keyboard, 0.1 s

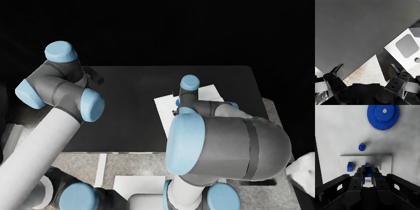R 126 892 498, 0 100 0, 96 0 27, 11. L -284 654 407, -2 100 -4, 75 -1 -66, 85. Camera 942, -1 84 54, 100 1 0

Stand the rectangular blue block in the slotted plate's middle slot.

R> f1 x11
